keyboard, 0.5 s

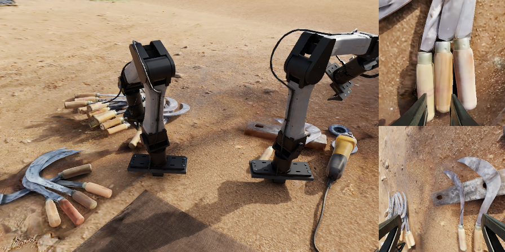R 510 425 941, -24 74 63, 60 62 -51, 97. L -202 621 955, 6 98 19, 97 -1 -24, 28. Camera 701, 0 54 84, 100 0 0

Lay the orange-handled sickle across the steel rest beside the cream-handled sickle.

L> d5 f12 w9 q2 x1
